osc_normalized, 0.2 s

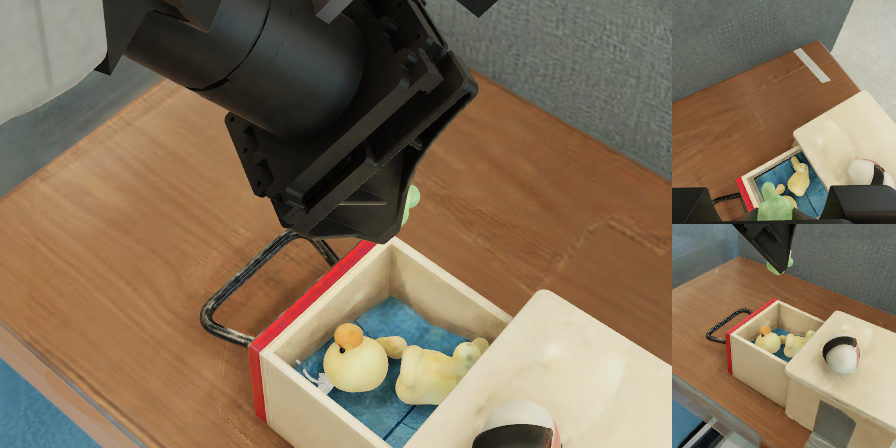R 281 16 186, 57 -34 -75, -50 -86 1, 26. Camera 23 -181 593, 47 39 -79, 64 -77 0

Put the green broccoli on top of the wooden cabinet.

[0.020, -0.167, 0.012, 0.003, -0.016, -0.053, 0.46]
